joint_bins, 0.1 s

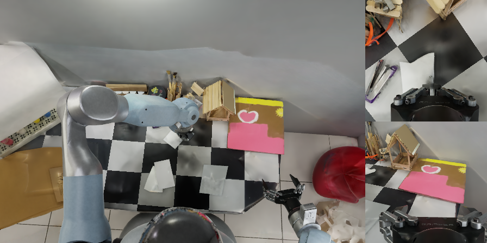R joints -112 77 72 135 17 -32 -38, 291 -339 125, 77 19 -61, 25 -97 0, 104. L joints 133 82 -73 -88 -151 39 -29, 441 17 25, 0 0 -100, -59 -80 0, 8. Camera 79 8 1233, 34 1 -94, 7 -100 2

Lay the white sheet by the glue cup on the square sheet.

128 128 128 128 128 128 128 255 122 125 122 123 122 132 121 0
